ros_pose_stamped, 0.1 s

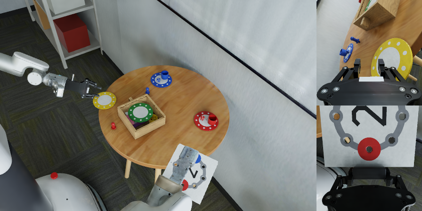R 444 -384 127, 37 21 -90, 51 -86 0, 50. L 423 232 53, 81 -50 -31, -50 -31 -81, 30. Camera 223 -614 911, 35 56 -75, 86 -51 2
right_pose: {position: {x: 0.4438, y: -0.3839, z: 0.1268}, orientation: {x: -0.942, y: -0.257, z: -0.211, w: 0.056}}
right_gripper: {position: 0.0500}
left_pose: {position: {x: 0.4227, y: 0.2319, z: 0.0530}, orientation: {x: -0.573, y: 0.573, z: -0.571, w: 0.135}}
left_gripper: {position: 0.0298}

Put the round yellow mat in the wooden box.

right_pose: {position: {x: 0.4437, y: -0.3836, z: 0.1268}, orientation: {x: -0.942, y: -0.257, z: -0.211, w: 0.056}}
right_gripper: {position: 0.0078}
left_pose: {position: {x: 0.4127, y: 0.2374, z: 0.0494}, orientation: {x: -0.514, y: 0.601, z: -0.588, w: 0.172}}
left_gripper: {position: 0.0296}
